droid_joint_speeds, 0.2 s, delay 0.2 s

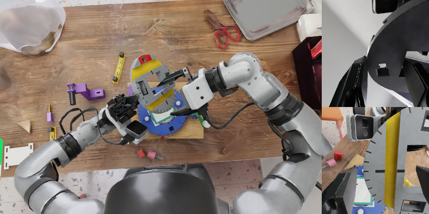R joints -61 -58 39 -6 37 0 69, 249 -15 237, -16 84 -52, 84 39 38, 67. L joints -46 58 -70 -3 47 0 78, 255 44 269, 21 -65 73, 54 -54 -64, 40. Camera 106 9 737, 24 -1 -97, -5 -100 0

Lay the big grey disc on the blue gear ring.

[0.00, 0.00, 0.00, 0.00, -0.01, 0.00, 0.00, 0.15, 0.00, 0.00, 0.00, 0.00, 0.00, 0.00, 0.00, 1.00]
